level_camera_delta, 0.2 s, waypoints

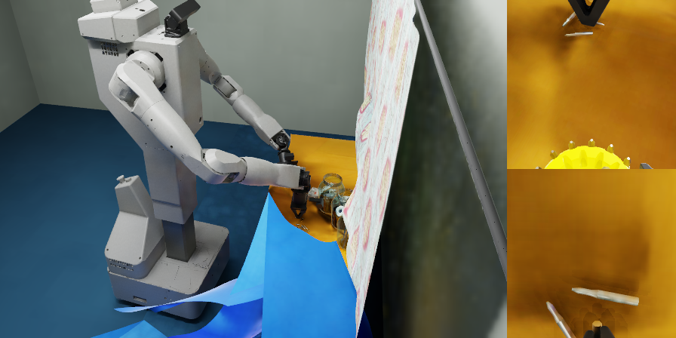R 197 1285 1509, 0 100 3, -19 3 -98, 3. L 168 1228 1687, 14 51 -85, -99 0 -16, 45. Base. Camera 1303, 0 56 83, 100 0 0

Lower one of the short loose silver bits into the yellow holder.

R501485504504493494497 L500500500500500500490 B500500500
